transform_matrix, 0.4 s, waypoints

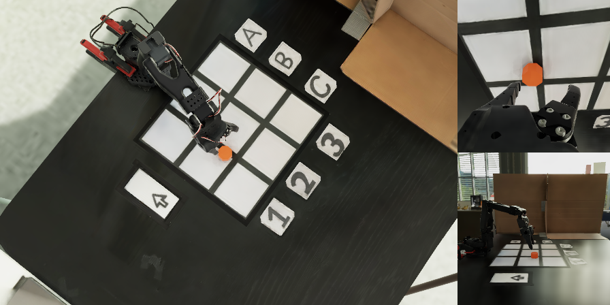R 236 -57 49, 26 -6 -96, 12 99 -3, 55. Camera 432 -301 1360, -13 18 -98, 81 59 0
matrix: -0.957 0.123 0.263 0.236 0.111 0.992 -0.060 -0.057 -0.268 -0.028 -0.963 0.049; gripper: 0.055

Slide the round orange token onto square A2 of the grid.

matrix: -0.977 0.137 0.161 0.248 0.133 0.991 -0.032 -0.064 -0.164 -0.010 -0.986 0.011; gripper: 0.056
